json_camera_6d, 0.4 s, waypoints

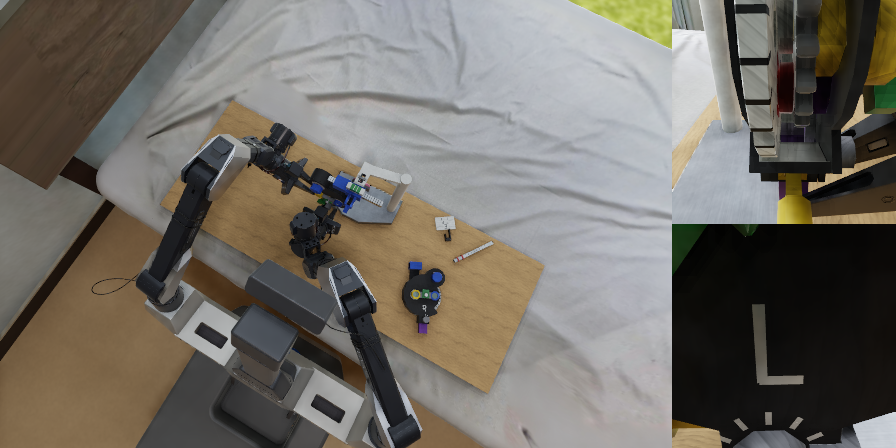R -11 -59 1172, 43 -67 61, 88 45 -14, 24. L -64 -101 1153, 77 50 40, -45 86 -22, 14. Camera 1229, 0 -23 -97
{"right": {"position": [-0.011, -0.059, 1.172], "rotation": [0.177, -0.598, -0.782, 0.884, 0.445, -0.140], "gripper": 0.024}, "left": {"position": [-0.064, -0.101, 1.153], "rotation": [0.454, 0.013, -0.891, -0.453, 0.865, -0.218], "gripper": 0.014}}

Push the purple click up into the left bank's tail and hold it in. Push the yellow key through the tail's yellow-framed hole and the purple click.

{"right": {"position": [-0.011, -0.058, 1.172], "rotation": [0.185, -0.594, -0.783, 0.884, 0.449, -0.131], "gripper": 0.000}, "left": {"position": [-0.054, -0.095, 1.150], "rotation": [0.453, 0.012, -0.891, -0.456, 0.862, -0.220], "gripper": 0.000}}
